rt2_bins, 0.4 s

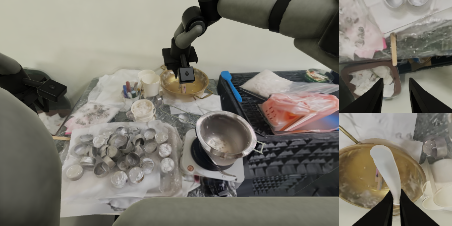R 570 32 123, 23 4 -97, -17 98 0, 8. L 381 411 123, 0 0 -100, -99 16 0, 32. Base. Camera 64 61 450, 70 0 -72, 0 -100 0

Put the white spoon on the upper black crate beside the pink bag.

0 115 88 121 120 110 53 253 128 128 128 128 128 128 163 128 128 128
